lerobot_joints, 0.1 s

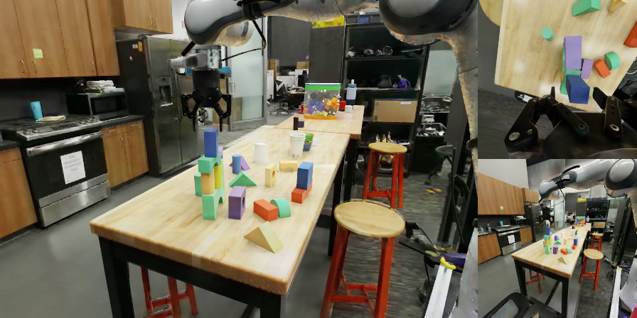R joints -6 20 10 -81 -4 101 -119, 665 16 260, -1 0 -100, -84 -54 0, 71. Camera 88 580 424, 61 -74 -30, -77 -63 -1
{"j1.pos": -6.1, "j2.pos": 19.5, "j3.pos": 9.8, "j4.pos": -81.3, "j5.pos": -3.9, "j6.pos": 101.0, "j7.pos": -119.2, "grip.pos": 81}

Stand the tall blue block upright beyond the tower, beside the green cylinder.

{"j1.pos": -6.4, "j2.pos": 17.4, "j3.pos": 9.8, "j4.pos": -85.7, "j5.pos": -3.6, "j6.pos": 103.3, "j7.pos": -118.8, "grip.pos": 74}
